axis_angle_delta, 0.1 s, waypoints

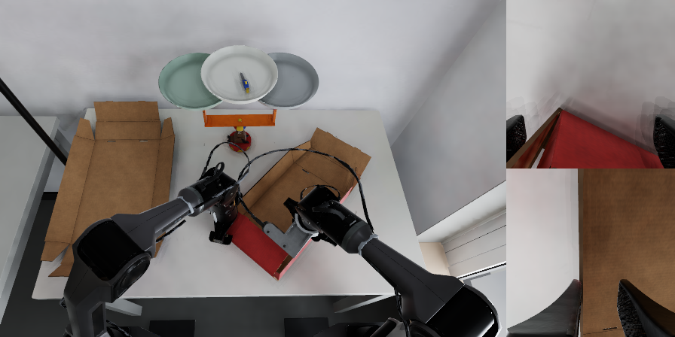R 252 -163 106, 17 -18 -97, 67 74 -2, 29. L 282 39 24, -6 -6 -100, 98 -20 -4, 94. Camera -3 1 850, 48 -3 -87, 1 -100 3

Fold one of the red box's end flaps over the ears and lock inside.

right position: 0.1 -0.1 1.4; rotation: 0.26 -0.94 0.21 1.7; gripper: 3.0
left position: 0.7 -0.5 0.5; rotation: -0.55 -0.83 0.01 3.2; gripper: 9.4
